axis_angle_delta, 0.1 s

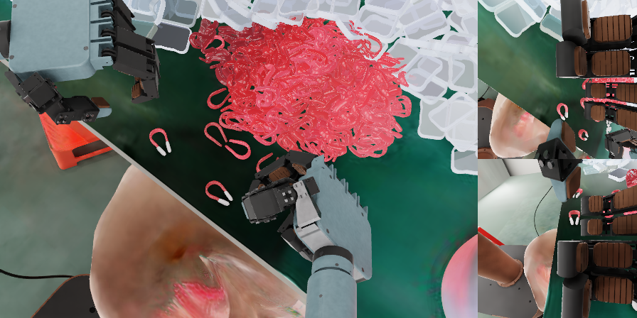R 452 -39 63, -57 62 -55, -71 -4 70, 18, tips -71 -79 102, -71 -105 108, -49 -117 107, -14 -82 62, 5 -92 53. L 453 164 83, 0 -22 -98, 90 -42 9, 31, tips -73 79 104, -73 117 109, -51 131 109, -12 82 61, 8 92 52. Camera 287 -141 756, 27 20 -94, 62 -79 1

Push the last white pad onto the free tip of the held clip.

right position: 0.0 0.0 0.0; gripper: 2.3; thumb: 0.0 0.0 0.0; middle: 0.0 0.0 0.0; ring: 0.0 0.0 0.0; little: 0.0 0.0 0.0
left position: 0.0 0.0 0.0; gripper: 3.3; thumb: 0.0 0.0 0.0; index: 0.0 -0.1 0.0; middle: 0.0 0.0 0.0; ring: 0.0 0.0 0.0; little: 0.0 0.0 0.0
